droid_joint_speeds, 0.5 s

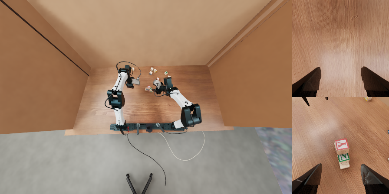R joints 15 96 60 -15 -33 -32, 382 -58 139, 37 64 -67, 86 -52 -2, 61. L joints -8 127 112 -75 11 87, 428 169 103, -1 -20 -98, -100 6 0, 61. Camera 27 36 906, 32 -1 -95, -1 -100 1

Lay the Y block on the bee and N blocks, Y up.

[0.00, 0.00, 0.00, 0.00, -0.01, 0.00, 0.33, 0.00, 0.00, 0.00, 0.00, 0.00, 0.00, 0.34]
